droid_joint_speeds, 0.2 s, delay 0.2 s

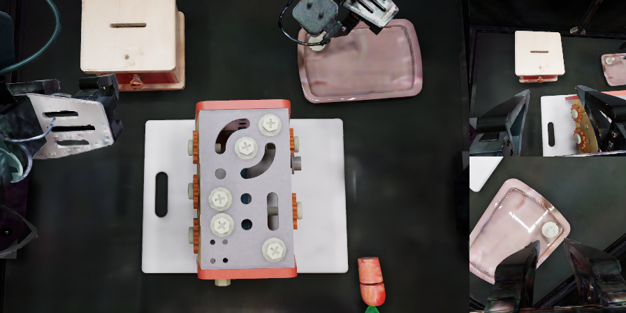R joints -47 20 2 12 68 -99, 291 -140 88, -14 14 -98, 67 74 1, 31. L joints -6 -18 22 -132 -85 76, 133 181 279, 70 -10 -71, 1 -99 14, 61. Camera 1 4 698, 12 1 -99, 0 -100 -1

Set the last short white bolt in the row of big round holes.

[-0.01, 0.04, 0.05, 0.01, -0.08, -0.02, 0.50, 0.00, 0.00, 0.00, 0.00, 0.00, 0.00, 0.00]
